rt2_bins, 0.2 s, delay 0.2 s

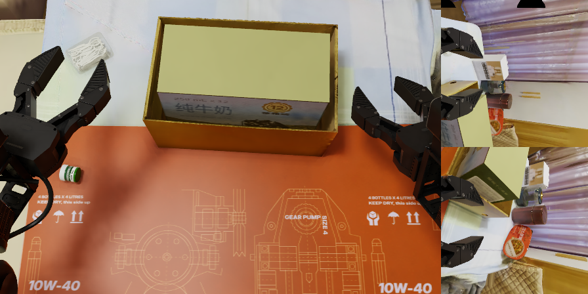R 482 -239 149, 84 24 -49, 27 -96 -1, 63. L 480 214 254, 93 -30 -21, -31 -95 0, 63. Camera 160 -2 845, 31 2 -95, 1 -100 -2

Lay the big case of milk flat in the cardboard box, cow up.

0 125 131 129 134 114 151 255 128 124 119 126 120 106 255
